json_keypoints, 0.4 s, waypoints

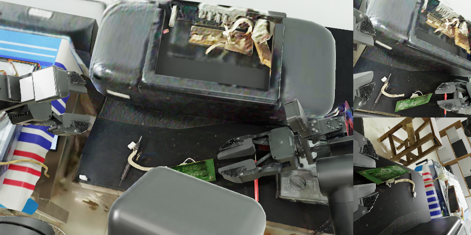R 300 -56 55, -28 89 -36, 93 15 -34, 28. L 329 241 212, 34 -47 -81, -93 -31 -22, 46. Camera 42 8 1016, 34 6 -94, 17 -99 0
{"right": {"points": [333.2, -162.2, 98.5, 277.1, -59.3, 63.1, 321.9, -52.0, 46.5]}, "left": {"points": [288.2, 296.6, 310.0, 299.1, 230.5, 205.2, 359.8, 250.5, 219.3]}}

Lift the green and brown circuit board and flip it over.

{"right": {"points": [336.4, -154.9, 84.5, 277.4, -52.5, 49.8, 328.2, -44.3, 31.1]}, "left": {"points": [288.0, 297.2, 309.9, 300.5, 230.9, 205.6, 359.6, 251.1, 219.5]}}
